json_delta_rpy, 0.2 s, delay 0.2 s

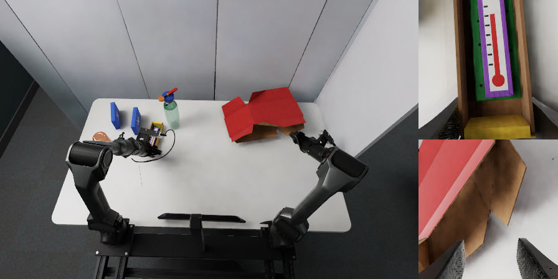R 396 -424 83, 79 30 -53, -22 -67 -70, 45. L 358 249 14, 43 -7 -90, -16 -99 0, 53. Camera -158 -40 978, 51 1 -86, 2 -100 0

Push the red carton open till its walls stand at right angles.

{"right": {"position": {"x": 3.8, "y": -3.9, "z": -0.1}, "rotation": {"roll": 1.2, "pitch": -0.5, "yaw": 0.0}, "grip": 0.47}, "left": {"position": {"x": -0.4, "y": -0.1, "z": 0.0}, "grip": 0.49}}
